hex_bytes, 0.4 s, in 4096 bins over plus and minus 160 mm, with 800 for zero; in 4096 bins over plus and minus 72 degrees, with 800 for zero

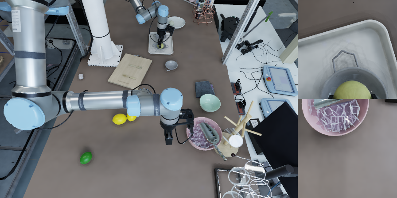R 95 782 341, 4 100 2, 1 2 -100, 88. L 111 959 1240, 0 100 0, -29 0 -96, 55. Camera 1003, 1 82 57, 100 -1 0

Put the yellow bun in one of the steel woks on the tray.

8008008008008008000007FF7FC7F8800800800688
